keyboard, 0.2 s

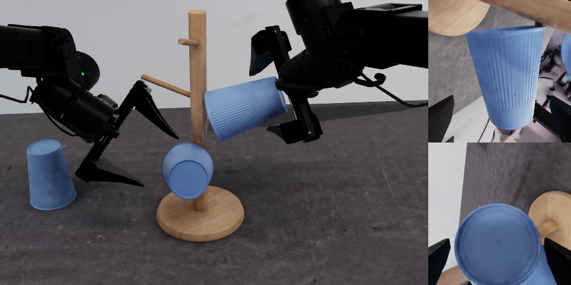R 76 296 701, -41 62 67, 30 79 -54, 87. L -92 368 647, 82 56 -13, 57 -78 25, 86. Camera 531, 0 47 88, 100 0 0

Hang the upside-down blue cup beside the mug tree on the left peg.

R> d5 r6 s8 L> a23 f4 w5 i6 q1 j5
